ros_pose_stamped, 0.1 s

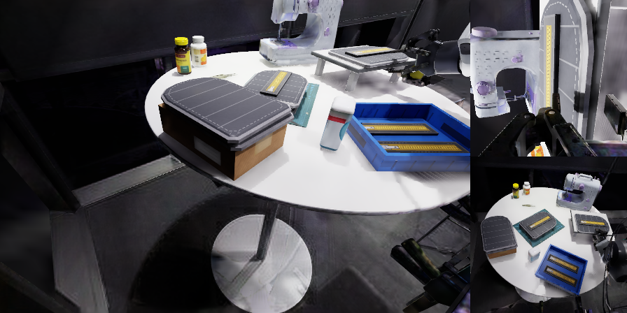R 616 -263 88, 94 -9 -33, -33 4 -94, 50. Camera 289 508 273, 64 -44 -63, -54 -84 4
pose: {position: {x: 0.6162, y: -0.2627, z: 0.0884}, orientation: {x: -0.547, y: 0.605, z: -0.429, w: 0.389}}
gripper: {position: 0.0502}

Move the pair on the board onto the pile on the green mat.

pose: {position: {x: 0.6138, y: -0.2615, z: 0.0905}, orientation: {x: -0.547, y: 0.605, z: -0.429, w: 0.389}}
